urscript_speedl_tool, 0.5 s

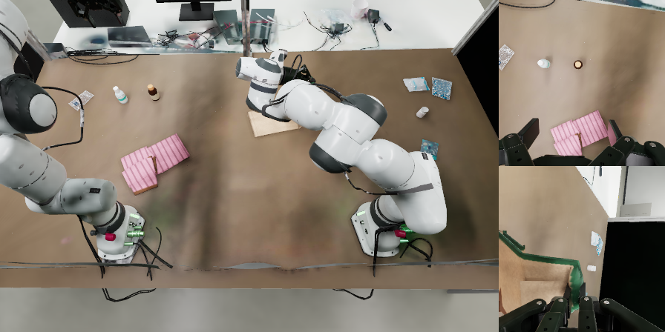R 250 862 813, 88 44 20, 42 -90 13, 12. L -502 598 837, 3 100 6, 99 -4 12, 88. Camera 1099, -2 90 43, 100 2 0

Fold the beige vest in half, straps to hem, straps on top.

speedl(in_tool([0.000, -0.048, -0.111, 0.09, 0.00, -0.01]), a=5) # right
rq_move(254) # right
speedl(in_tool([0.000, 0.000, 0.000, 0.00, 0.00, 0.00]), a=5) # left
rq_move(0) # left
